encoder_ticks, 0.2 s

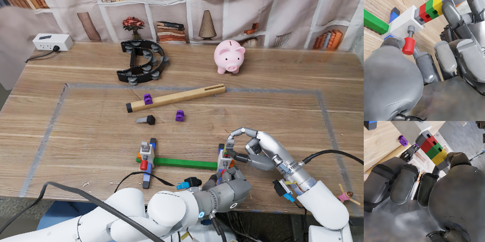R joints -78 -7 15 -106 -5 27 45, 420 -124 171, 6 96 -27, -100 6 -1, 18, tips -35 -151 232, -35 -178 232, -9 -140 134, 11 -142 126, 27 -153 114. L joints 41 35 59 -135 132 -44 -16, 365 -121 95, 86 -4 -51, -5 -100 -1, 19, tips -37 154 225, -37 181 226, -13 148 138, 9 151 137, 24 157 119. Camera 111 -3 786, 53 2 -85, 3 -100 0
1163,1964,2224,845,1993,2360,2557,18,-35,-151,232,-35,-178,232,-9,-140,134,11,-142,126,27,-153,114,2515,2448,2722,511,3546,1543,1865,19,-37,154,225,-37,181,226,-13,148,138,9,151,137,24,157,119

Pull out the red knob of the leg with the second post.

1168,1963,2222,866,1990,2375,2555,0,-35,-151,232,-35,-178,232,-9,-140,134,11,-142,126,27,-153,114,2515,2448,2723,511,3546,1543,1865,0,-37,154,225,-37,181,226,-13,148,138,9,151,137,24,157,119
